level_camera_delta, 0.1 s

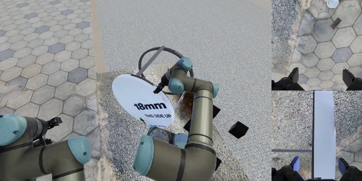R 151 739 619, -36 91 21, -54 -2 -84, 80. L -408 594 260, -27 88 39, -84 -2 -55, 88. Camera 1321, 0 77 63, 100 0 0

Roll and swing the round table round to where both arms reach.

R495503501500500500487
